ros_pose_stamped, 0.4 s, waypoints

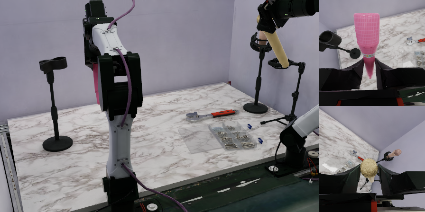R 192 -275 455, 96 16 -22, 26 -80 54, 50. L 385 240 319, 83 -19 -52, -24 -97 -4, 34. Camera -772 567 671, 83 -40 -39, -43 -90 0
right_pose: {position: {x: 0.1925, y: -0.2753, z: 0.4547}, orientation: {x: 0.727, y: 0.288, z: 0.610, w: 0.131}}
right_gripper: {position: 0.0505}
left_pose: {position: {x: 0.3854, y: 0.2400, z: 0.3187}, orientation: {x: 0.865, y: -0.117, z: 0.487, w: 0.043}}
left_gripper: {position: 0.0335}

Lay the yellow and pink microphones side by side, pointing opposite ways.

right_pose: {position: {x: 0.1701, y: -0.2180, z: 0.3797}, orientation: {x: 0.688, y: 0.496, z: 0.511, w: 0.139}}
right_gripper: {position: 0.0083}
left_pose: {position: {x: 0.3336, y: 0.1766, z: 0.1954}, orientation: {x: 0.931, y: -0.224, z: 0.285, w: 0.035}}
left_gripper: {position: 0.0000}
